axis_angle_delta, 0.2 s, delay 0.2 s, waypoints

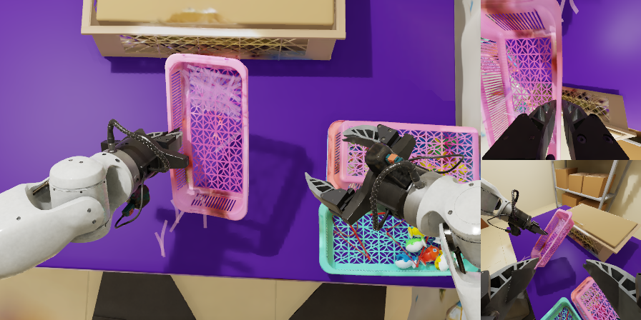R 376 -133 308, 38 72 -59, 85 -52 -9, 79. L 418 116 167, 61 -34 -72, 12 93 -34, 7. Camera 133 -36 1343, 21 3 -98, 15 -99 0

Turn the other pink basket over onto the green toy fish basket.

right position: 4.1 2.4 5.2; rotation: 0.08 0.00 1.00 16.0; gripper: 7.5
left position: 2.4 -1.9 5.9; rotation: -0.30 -0.94 -0.16 25.2; gripper: 0.0
